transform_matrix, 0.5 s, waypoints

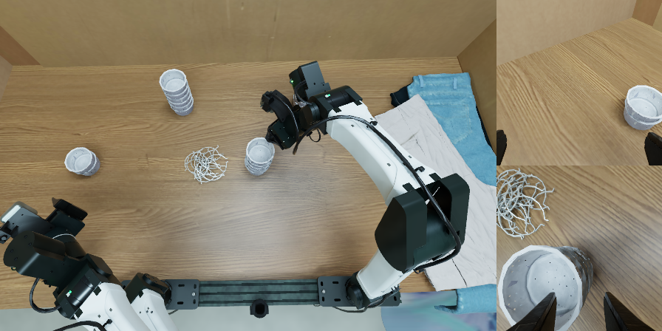R 387 -45 155, 15 46 -88, 71 -66 -22, 31. L 173 480 196, 56 74 -39, 80 -61 0, 90. Camera 75 32 801, 33 -2 -94, -2 -100 1
right matrix: 0.683 0.714 0.153 0.387 0.592 -0.664 0.458 -0.045 0.428 -0.222 -0.876 0.155; gripper: 0.031
left matrix: 0.236 0.796 0.557 0.173 0.305 -0.605 0.735 0.480 0.923 -0.004 -0.386 0.196; gripper: 0.090

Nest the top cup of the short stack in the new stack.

right matrix: 0.841 0.274 0.467 0.484 0.126 -0.938 0.323 -0.138 0.526 -0.213 -0.823 0.190; gripper: 0.032
left gripper: 0.091
